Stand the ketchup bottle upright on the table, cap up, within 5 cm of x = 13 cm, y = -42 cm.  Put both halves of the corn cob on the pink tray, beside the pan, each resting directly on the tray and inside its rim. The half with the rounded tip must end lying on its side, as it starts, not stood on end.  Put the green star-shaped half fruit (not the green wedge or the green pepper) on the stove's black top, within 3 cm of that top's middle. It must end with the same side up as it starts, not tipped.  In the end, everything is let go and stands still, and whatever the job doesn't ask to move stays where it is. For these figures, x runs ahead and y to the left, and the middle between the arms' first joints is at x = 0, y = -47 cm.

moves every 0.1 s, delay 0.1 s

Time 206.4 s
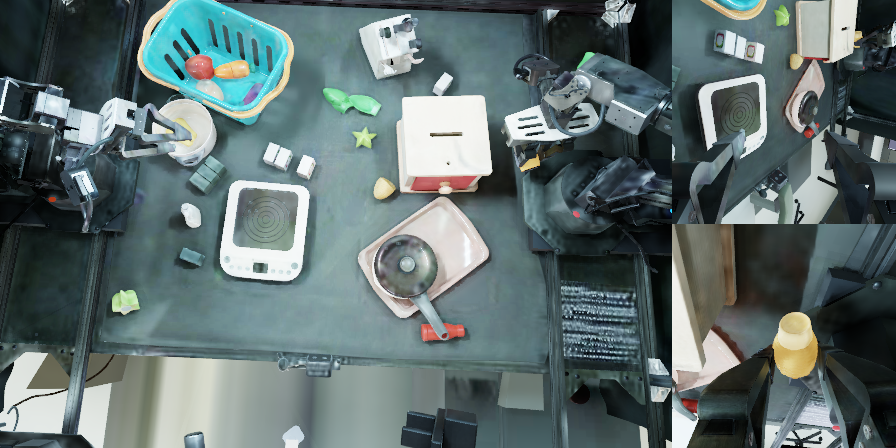C577 R585711330498599484596506527029 L442676322578562496562422496063

R491501463499477497500
R490501463499477497500
R487502463498478497500
R484502462498478498500
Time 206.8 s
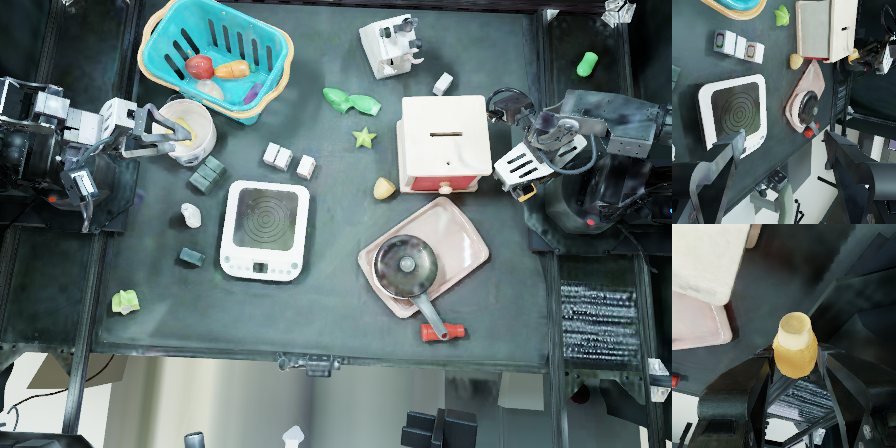C577 R583711317507598484584503553029 L442676322578562496562422496063

R479501463498479499500
R477502464498479499500
R482501476499487500500
R479504478498487500500
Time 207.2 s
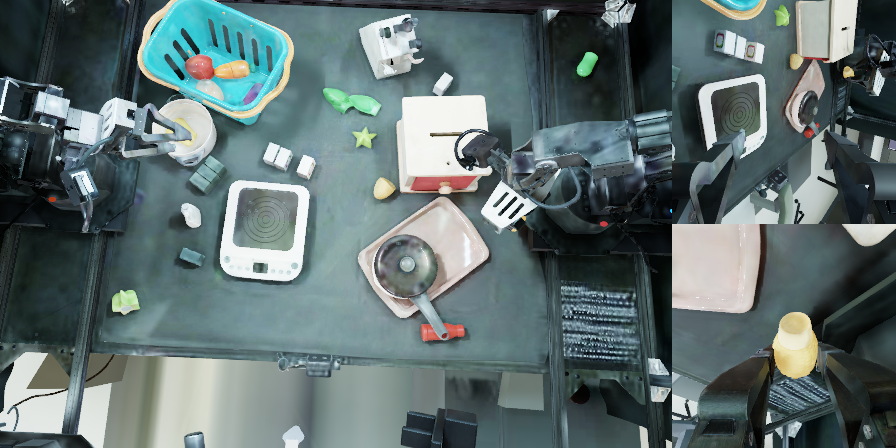C577 R578713304514598484567503574029 L442676322578562496562422496063

R473507476498485500500
R477506479498487500500
R473509483497487500500
R468513487497486500500
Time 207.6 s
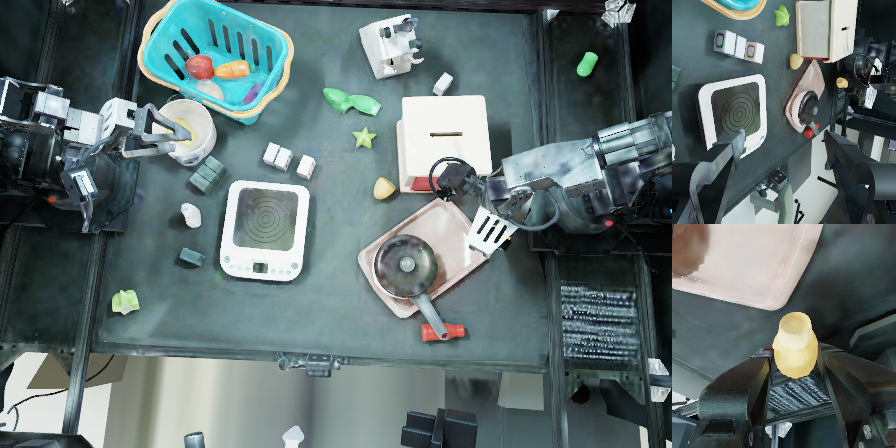C577 R572716297518597484554504584029 L442676322578562496562422496063

R468514489497487500500
R474514490498489501500
R478514492498491501500
R482513493498492501500
